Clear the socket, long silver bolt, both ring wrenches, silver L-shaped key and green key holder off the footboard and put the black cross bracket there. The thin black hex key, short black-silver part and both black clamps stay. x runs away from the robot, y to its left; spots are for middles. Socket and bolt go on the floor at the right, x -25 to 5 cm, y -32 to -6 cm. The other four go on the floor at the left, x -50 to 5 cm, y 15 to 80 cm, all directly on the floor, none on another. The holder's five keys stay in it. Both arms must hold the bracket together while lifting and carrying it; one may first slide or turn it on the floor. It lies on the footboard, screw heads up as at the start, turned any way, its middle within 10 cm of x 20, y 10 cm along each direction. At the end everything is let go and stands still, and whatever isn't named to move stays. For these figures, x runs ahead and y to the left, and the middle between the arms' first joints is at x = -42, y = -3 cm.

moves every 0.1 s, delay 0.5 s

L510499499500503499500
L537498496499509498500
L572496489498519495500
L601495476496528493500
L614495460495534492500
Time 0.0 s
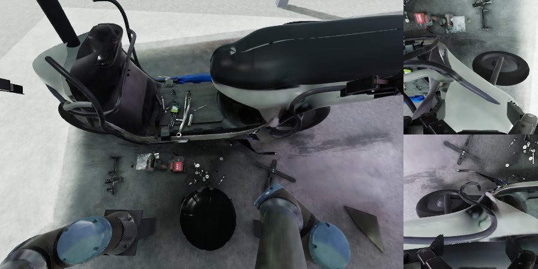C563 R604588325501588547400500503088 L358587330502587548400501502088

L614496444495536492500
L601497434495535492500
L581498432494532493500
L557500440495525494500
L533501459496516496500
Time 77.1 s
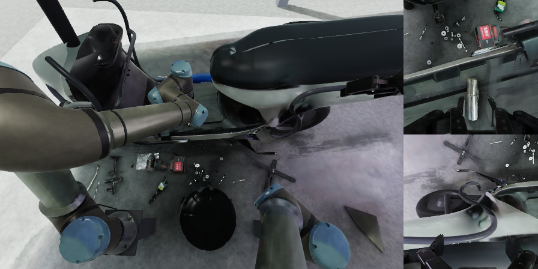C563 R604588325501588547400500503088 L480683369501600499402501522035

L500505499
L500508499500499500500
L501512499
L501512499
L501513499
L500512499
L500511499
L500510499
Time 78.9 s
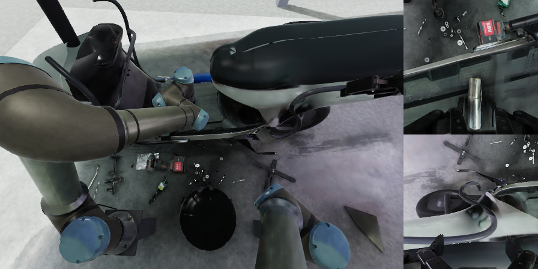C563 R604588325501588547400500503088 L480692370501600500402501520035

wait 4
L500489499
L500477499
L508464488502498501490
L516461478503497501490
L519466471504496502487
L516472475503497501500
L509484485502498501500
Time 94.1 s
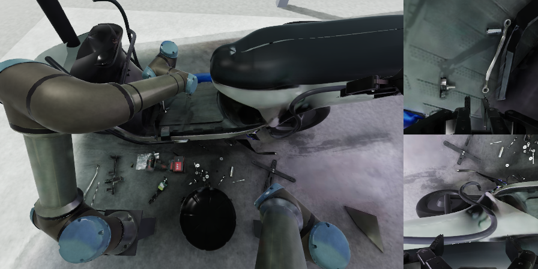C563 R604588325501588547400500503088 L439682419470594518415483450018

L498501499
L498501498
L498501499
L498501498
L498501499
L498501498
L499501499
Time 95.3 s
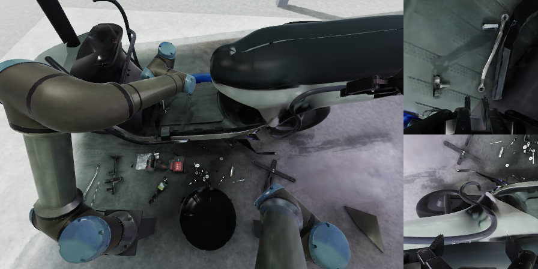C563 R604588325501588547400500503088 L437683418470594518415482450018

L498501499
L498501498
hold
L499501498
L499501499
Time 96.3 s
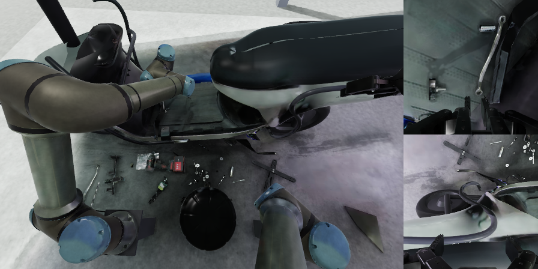C563 R604588325501588547400500503088 L436685417470594518415482450018

L499501499
L499501500
L498502499
L498503499
L498503499
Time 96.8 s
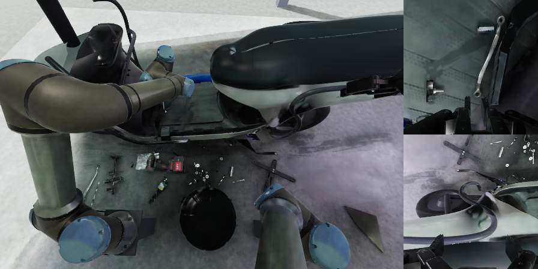C563 R604588325501588547400500503088 L435686416470594518415482450018

L499503499
L499503499
L499504499
L499503499
L498504499
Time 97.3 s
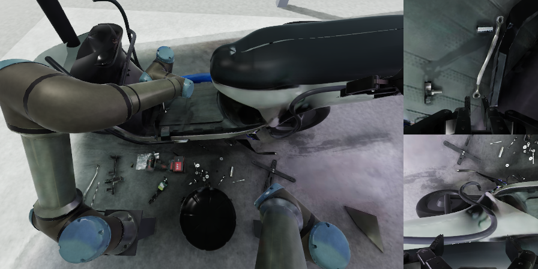C563 R604588325501588547400500503088 L435686416470594518415483450018

L498504500
L498504500
L499504500
L499504500
L499504500
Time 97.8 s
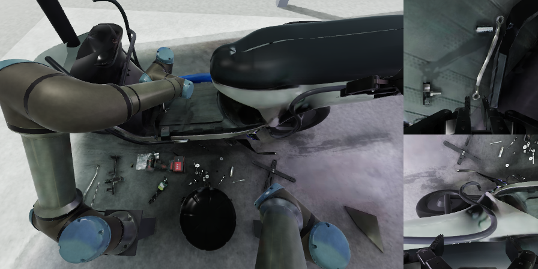C563 R604588325501588547400500503088 L435687415470594518415483450018

L498504500
L498504500
L498504500
L499504500
L499504500
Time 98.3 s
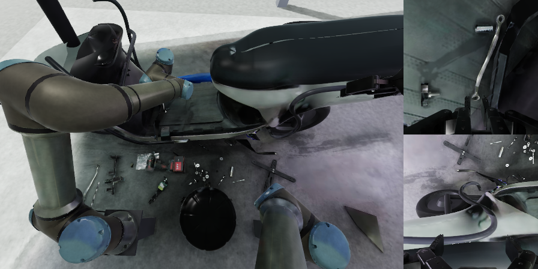C563 R604588325501588547400500503088 L434688416470594518415483450018

L499505500
L499504500
L499504500
L499504500
L499504500
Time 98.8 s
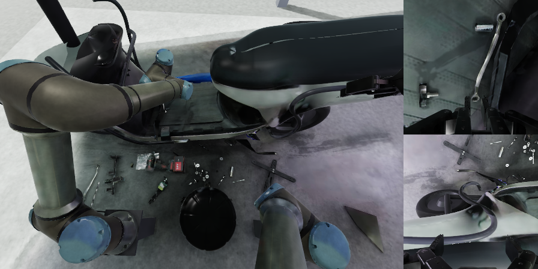C563 R604588325501588547400500503088 L434689416470594518415483450018

L498504500
L498504500
L498504500
L499504500
L499504500
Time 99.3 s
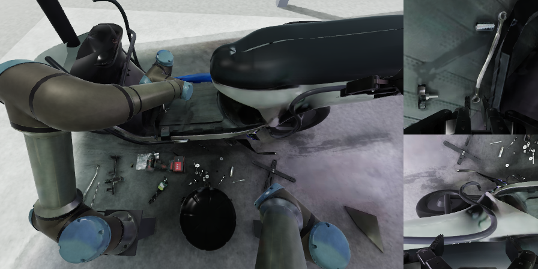C563 R604588325501588547400500503088 L433690416470594518415483450018

L499503500
L499503500
L499502500
L499503500
L499503500
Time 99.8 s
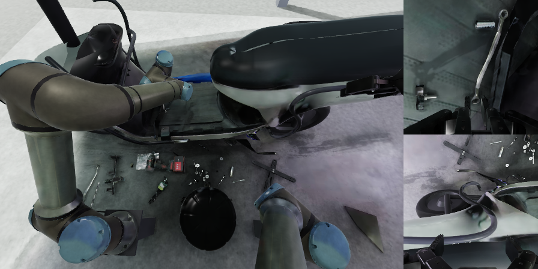C563 R604588325501588547400500503088 L433691416470594518415483450018

L499503500
L499503500
L499502500
L499502500
L499502500
L499502500
L499502500
L499502500
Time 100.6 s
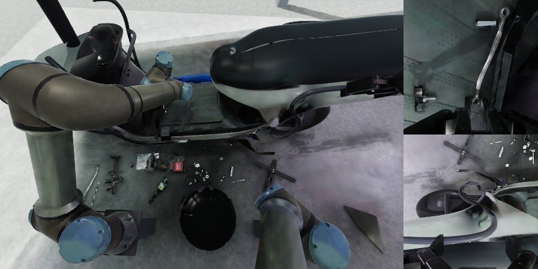C563 R604588325501588547400500503088 L433692416470594518415483450018

L499502500
L499502500
hold
L499502500
hold
L499502500
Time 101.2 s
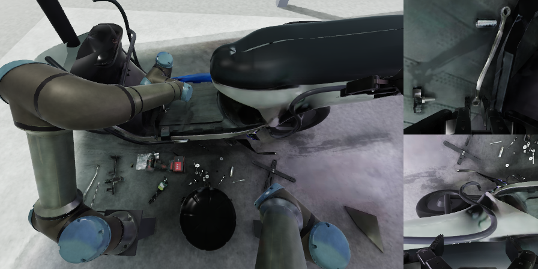C563 R604588325501588547400500503088 L432693416470594518415483450018

hold
L499502500
hold
L499502500
hold
L499502500
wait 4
L500500500
hold
hold
hold
L501500500
L503499500499501500500
L505499501498503498500
L507499502497505497500
L508500502496507496500
L508500502496509495500
L508500501494512494500
L508500501493513493500
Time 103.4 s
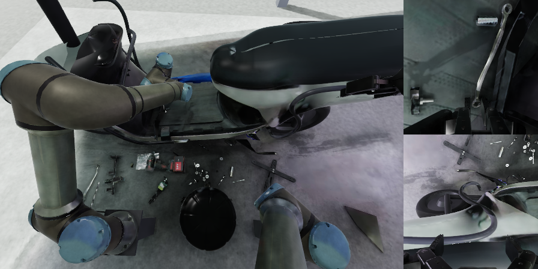C563 R604588325501588547400500503088 L432694417470594518415482450018

L509500500491514494500
L508500501491515493500
L508500500490515494500
L507501500491515494500
L506501499491513496500
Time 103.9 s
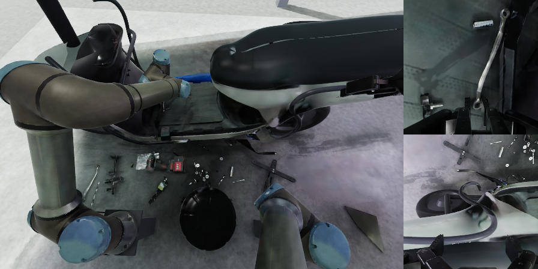C563 R604588325501588547400500503088 L436694417480597514408486464018

L504501500492512496500
L503501499494508498500
L503500500496506498500
L502500499498503499500
hold
